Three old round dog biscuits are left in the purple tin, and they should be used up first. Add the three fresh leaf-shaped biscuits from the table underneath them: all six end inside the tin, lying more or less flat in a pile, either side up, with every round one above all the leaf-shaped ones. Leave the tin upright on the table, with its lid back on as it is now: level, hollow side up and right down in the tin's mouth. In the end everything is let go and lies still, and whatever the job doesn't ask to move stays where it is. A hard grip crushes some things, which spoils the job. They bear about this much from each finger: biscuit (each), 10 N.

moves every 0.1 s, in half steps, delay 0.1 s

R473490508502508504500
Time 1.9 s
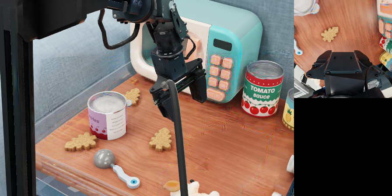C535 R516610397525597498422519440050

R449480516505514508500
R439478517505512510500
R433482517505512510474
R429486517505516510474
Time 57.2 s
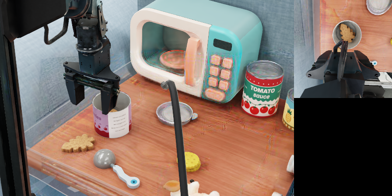C535 R479611401499600498414501551049

R479502482504534498500
R479506484504534500500
R479508486504534500500
R485516487502532500500
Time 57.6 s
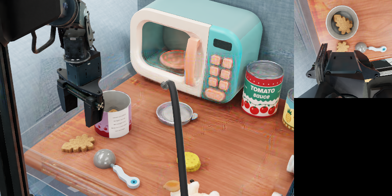C535 R475613397499600498432501573049

R490520495502526500500
R494518496500520500500
R498516498500518498500
R500516500502518500500
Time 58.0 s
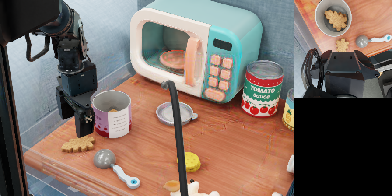C535 R473616395499600499447500585049

R500514502502516500500
R500514500500516500500
R500514502502508500500
R500514502
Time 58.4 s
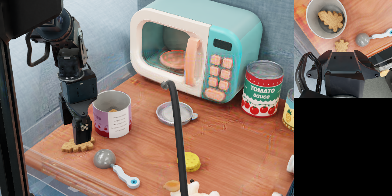C535 R473619395499600499456500590049

R502508502
hold
hold
hold
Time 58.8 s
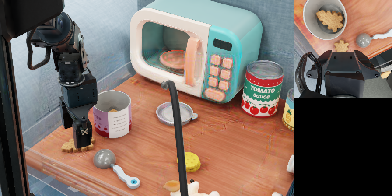C535 R473621395499600499457500590049

hold
hold
hold
R500510500
R500520500
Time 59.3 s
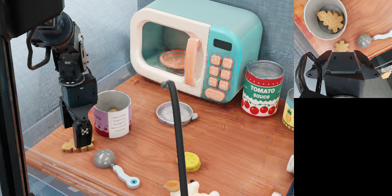C535 R473621396499600500457499590049

R500524498
R500524498
R500518498
R500510498
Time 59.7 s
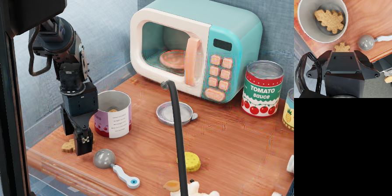C535 R473625396499600501457499590049

R500504498498500500495
R500502500498500500495
R500502500500500500494
R500502500500500500494
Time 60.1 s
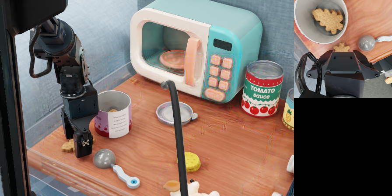C535 R473626395499600500457500590044

R500500500500500500494
R500500500500500500494
R500500500500500500494
R500500500500500500495
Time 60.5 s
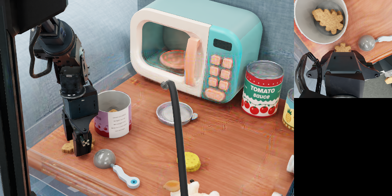C535 R473626395499600500457500590036

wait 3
R500490506502500500500
R501480510506500500500
R501466508504484500495
R500452504502468498507
R504444504502466498500
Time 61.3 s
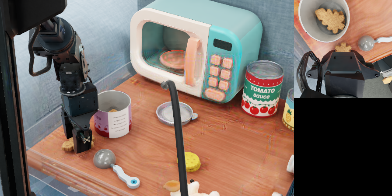C535 R473624395499600500451499587034

R508444503502466498500
R513448509502466500500
R513450513502468500500
R519458519500468500500
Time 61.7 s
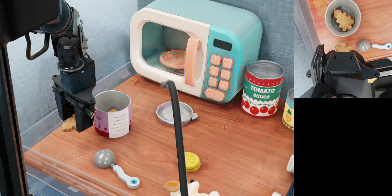C535 R473614397499600500429499571034

R526466520498466500500
R532474524498468500500
R534478528500468500500
R536484529498468500500
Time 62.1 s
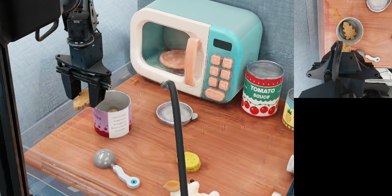C535 R478607402500600502413499549034

R536488527498470500500
R536494527498470500500
R532502522496472500500
R523504514496482500500
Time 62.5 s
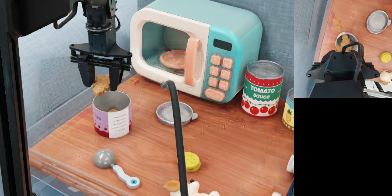C535 R484605408500600502404500526034

R512510501498486500500
R504514496498486502500
R502516496498488500500
R504516496498488500500
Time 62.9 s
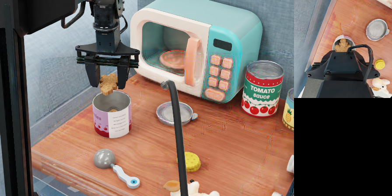C535 R486606409500600501401500515034

R502516496498490500500
R504514498
R502514498
R502510500
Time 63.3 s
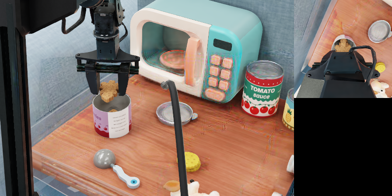C535 R486609408500600500401500510034

R502506498
hold
hold
hold
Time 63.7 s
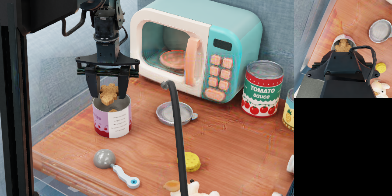C535 R486610408500600500401500510034

hold
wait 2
R502508502
R502514502
R502516500
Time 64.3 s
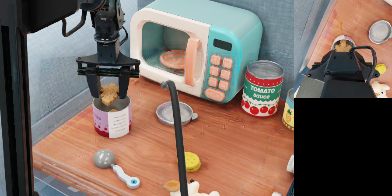C535 R486611409500600501400500510034

R502514500
R500516498
R500512498
R500510498
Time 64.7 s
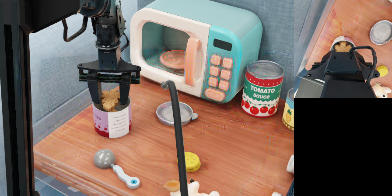C535 R486614408500600500400500510034

R500508500
R500504500500500500514
hold
R500500500500500500496
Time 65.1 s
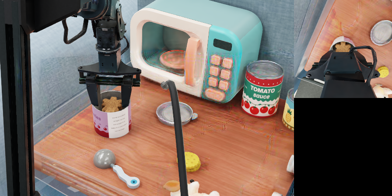C535 R486614409500600501400500510042

R500504498498500502494
R500504498498500502494
hold
hold
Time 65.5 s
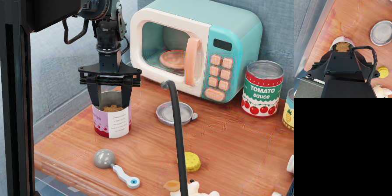C535 R486615409500600501400500509037

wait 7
R500488504502500500500
R503476508504500498500
R501462508
R500452504
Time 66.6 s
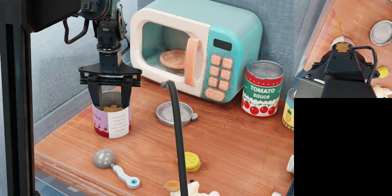C535 R486614408500600500400500509036

R523466482504502500500
R543484463502506500500
R549494458502510498500
R549500458502510498512
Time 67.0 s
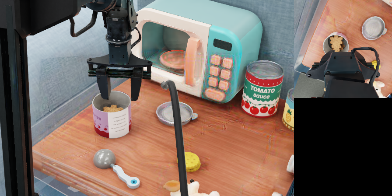C535 R492610404500600500401500511036

R553502458502508500512
R555504462502510500506
R557506460504510498500
R557506458504510498500
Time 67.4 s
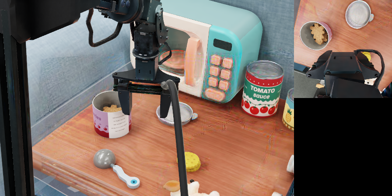C535 R502611396500600499401500516047

R555502460504510498500
R549510462502510500500
R542516469500508500500
R534516473500506500500
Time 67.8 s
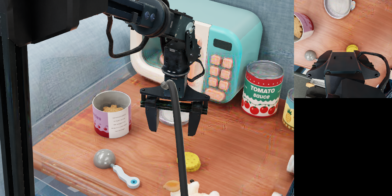C535 R512613388500600500402500521047

R526514478500506500500
R521514482
R511508491
R506510498500504500500
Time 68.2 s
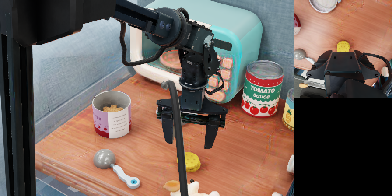C535 R517616384500600499403500524047

R502512502502506498500
R498516502502506498500
R498516502500506500500
R500514502
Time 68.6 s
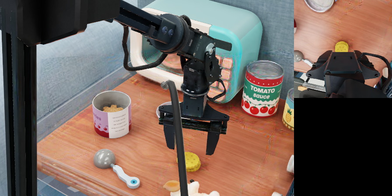C535 R517618384500600500403500526047

R500516500
R498510502
R498504502
hold
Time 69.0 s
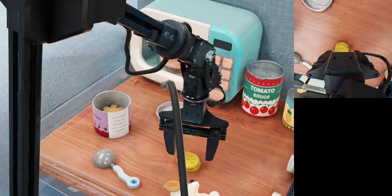C535 R517621383500600499404500527047

hold
hold
hold
hold
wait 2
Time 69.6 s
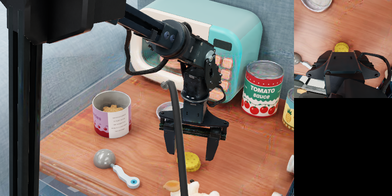C535 R518621384500600499404500527047

R494514502
R490526505500498500500
R490532503
R494530500
R494520502
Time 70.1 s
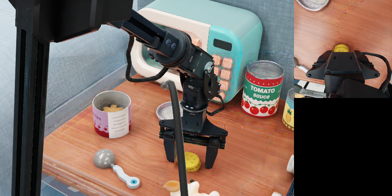C535 R518625384501600500404501528047

R496512502
R496506502500498500495
R496502502500498500495
R496502502500498500494
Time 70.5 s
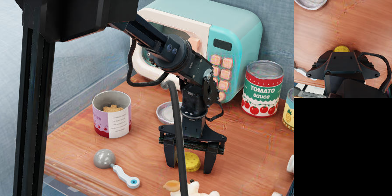C535 R517627384500600500404501528045

R496502502500498500494
R496502500500498500494
R496502500500498500494
R498500500500498500494
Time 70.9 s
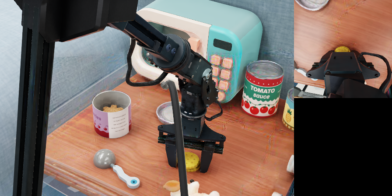C535 R517627384501600500404500528037

R500500500500498500495
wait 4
R504490504502500498500
R507480510
R499444512502492498495
R489414511502486498495
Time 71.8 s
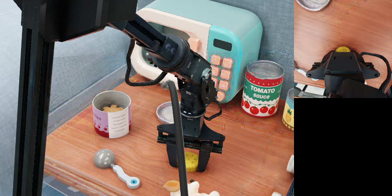C535 R517626384500600499404500528032

R474418530504484494495
R457438545504486496507
R453458542502488498500
R449468542502486498500
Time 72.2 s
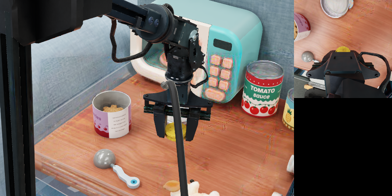C535 R511615389500600500402500520032

R445474544498486500500
R449478542498486498500
R449476542500486498500
R445472542500484498500
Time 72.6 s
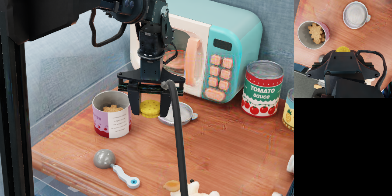C535 R501610397500600501401499514032

R451476540500486498500
R451482536498488498500
R456488533498488498500
R462490529498488498500
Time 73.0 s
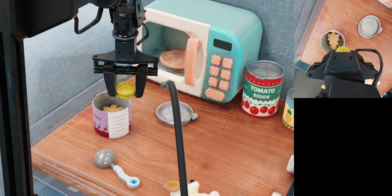C535 R492607405499600502400499507032

R470492522498492498500
R481492513498494498500
R492502503498492496500
R498510498498492496500
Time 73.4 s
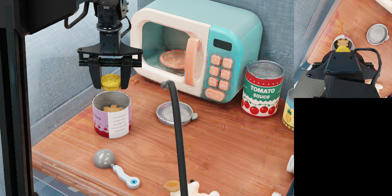C535 R487606409499600501400499502032

R500512496498492498500
R500512496500492498500
R500512498500492498500
R500510500
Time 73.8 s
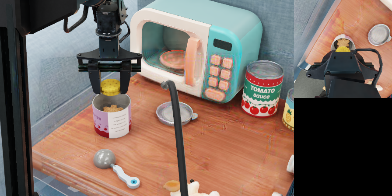C535 R486608408499600500400499499032

R500510502
R500506500
hold
hold
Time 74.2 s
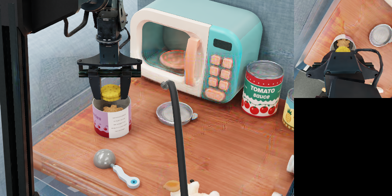C535 R486611408499600500400499498032

hold
hold
hold
hold
hold
